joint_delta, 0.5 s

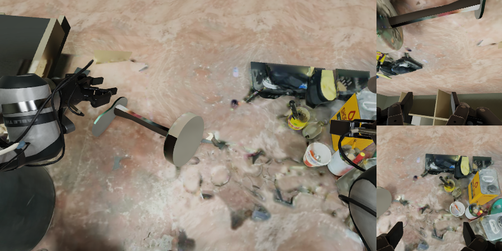R joints -1 -64 -9 -162 -6 128 -7, 356 -358 528, 50 0 -87, 2 -100 1, 89. L joints -12 -6 14 -148 -98 146 -58, 530 244 343, 58 -54 -60, 61 79 -12, 61. Camera 73 -29 1084, 42 3 -91, 7 -100 0

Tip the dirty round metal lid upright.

L501707491556235418275495
